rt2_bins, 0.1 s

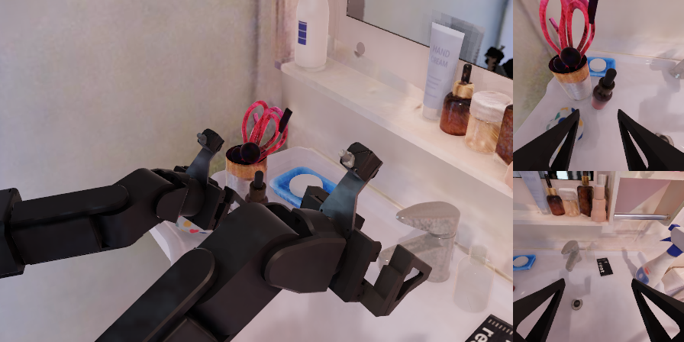R 443 -239 233, 92 -3 -39, -2 -100 3, 99. L 455 114 88, 85 21 -48, 23 -97 -2, 56. Camera 52 -587 636, 47 71 -52, 84 -55 0

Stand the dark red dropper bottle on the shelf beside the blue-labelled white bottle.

0 128 128 128 128 128 128 2 134 127 124 136 125 125 112
